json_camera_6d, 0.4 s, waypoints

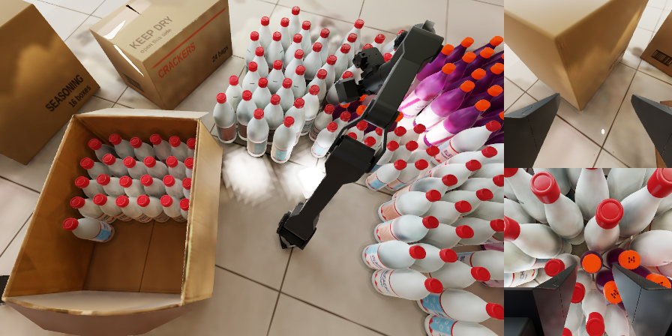R 301 -219 699, -18 2 98, 94 -30 18, 42. L -729 -85 540, -15 -43 89, 98 -16 9, 86. Camera 757, 1 -40 -92
{"right": {"position": [0.301, -0.219, 0.699], "rotation": [-0.296, -0.954, -0.041, 0.937, -0.299, 0.180], "gripper": 0.042}, "left": {"position": [-0.729, -0.085, 0.540], "rotation": [-0.106, -0.887, -0.450, 0.983, -0.163, 0.089], "gripper": 0.086}}

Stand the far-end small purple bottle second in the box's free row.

{"right": {"position": [0.295, -0.207, 0.741], "rotation": [-0.327, -0.944, -0.044, 0.924, -0.329, 0.195], "gripper": 0.043}, "left": {"position": [-0.728, -0.085, 0.540], "rotation": [-0.106, -0.887, -0.449, 0.983, -0.162, 0.088], "gripper": 0.086}}
